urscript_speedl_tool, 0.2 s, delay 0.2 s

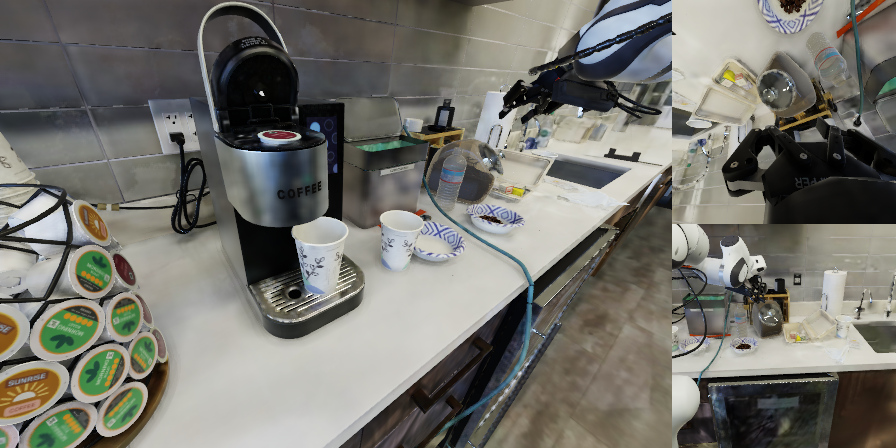R 487 97 777, -17 75 63, -98 -16 -7, 68. Camera 379, 2 50 87, 100 -3 0

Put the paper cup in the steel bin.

speedl(in_tool([-0.115, -0.227, 0.082, 0.19, -0.29, 0.55]), a=5)
rq_move(60)
